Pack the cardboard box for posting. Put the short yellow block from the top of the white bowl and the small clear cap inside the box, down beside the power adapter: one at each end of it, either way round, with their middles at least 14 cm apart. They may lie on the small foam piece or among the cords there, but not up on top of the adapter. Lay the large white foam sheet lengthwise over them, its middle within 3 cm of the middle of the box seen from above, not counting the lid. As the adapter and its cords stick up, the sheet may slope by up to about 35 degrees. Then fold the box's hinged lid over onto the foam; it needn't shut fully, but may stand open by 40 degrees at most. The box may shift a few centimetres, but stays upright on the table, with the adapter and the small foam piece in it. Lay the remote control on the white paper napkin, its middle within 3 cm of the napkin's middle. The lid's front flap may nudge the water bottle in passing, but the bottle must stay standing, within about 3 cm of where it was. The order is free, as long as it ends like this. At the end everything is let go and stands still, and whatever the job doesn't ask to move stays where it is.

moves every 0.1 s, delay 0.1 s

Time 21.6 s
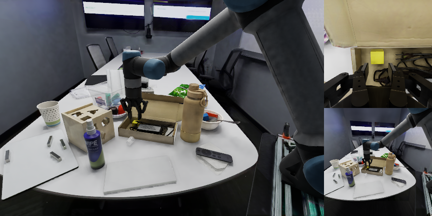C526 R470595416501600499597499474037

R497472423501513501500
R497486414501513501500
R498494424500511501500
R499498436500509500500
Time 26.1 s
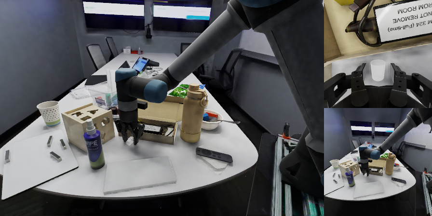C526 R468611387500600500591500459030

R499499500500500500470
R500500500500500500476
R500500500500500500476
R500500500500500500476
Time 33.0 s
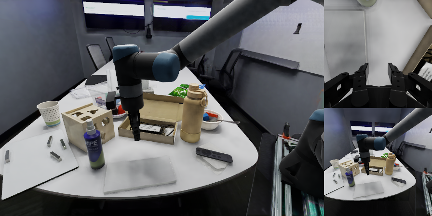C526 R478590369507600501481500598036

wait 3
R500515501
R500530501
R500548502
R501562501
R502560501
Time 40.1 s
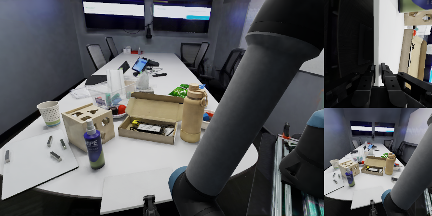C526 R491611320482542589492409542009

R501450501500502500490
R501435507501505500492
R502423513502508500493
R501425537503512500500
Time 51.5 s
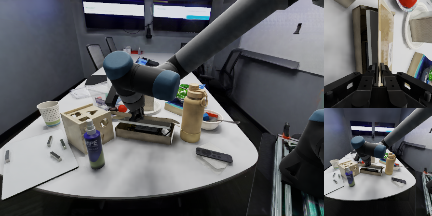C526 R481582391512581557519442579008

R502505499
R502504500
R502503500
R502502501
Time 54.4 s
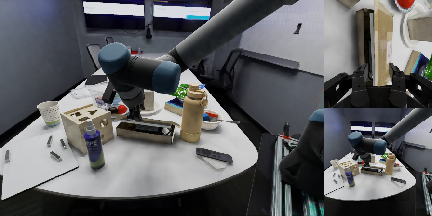C526 R481572386513581557518442579040

R505455489
R504471494
R502484496
R501492498
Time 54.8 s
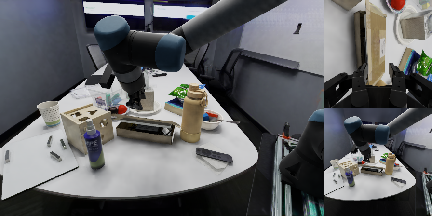C526 R482562384513581557518442579040

R500496499
hold
hold
hold
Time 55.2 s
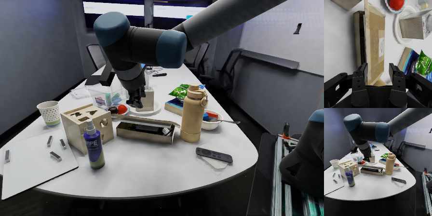C526 R482561383513581557518441579040

hold
hold
hold
hold
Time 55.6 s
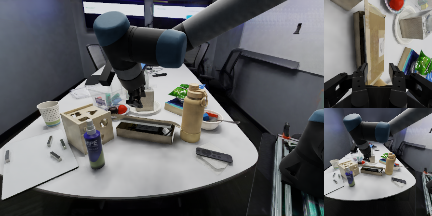C526 R482561383513581557518441579040

hold
hold
hold
hold
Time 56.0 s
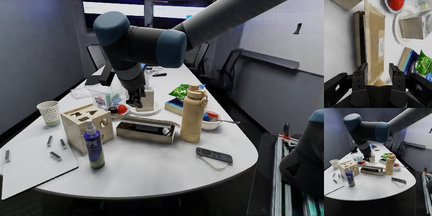C526 R482561383513581557518441579040

hold
hold
hold
hold
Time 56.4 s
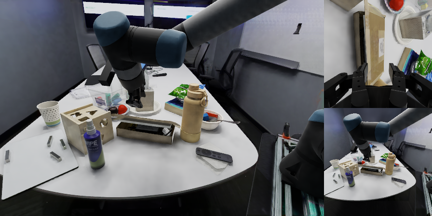C526 R482561383513581557518441579040

done
